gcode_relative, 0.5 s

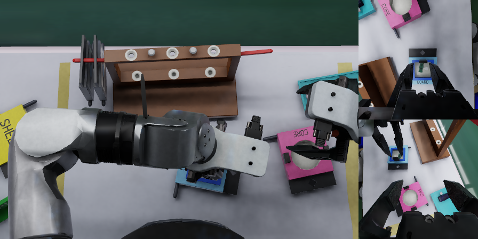R 257 -163 81, 16 68 -71, 97 -23 0, 81. L 199 -52 45, -6 -31 -95, -98 21 -1, 32. Camera 87 5 847, 22 1 -98, 0 -100 -1

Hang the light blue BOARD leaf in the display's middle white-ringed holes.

T1 G91 G1 X-4.0 Y5.0 Z-1.7 A-7.8 B-10.2 C16.4 S82.2
T2 G91 G1 X1.3 Y4.4 Z12.1 A0.0 B0.0 C0.0 S32.0
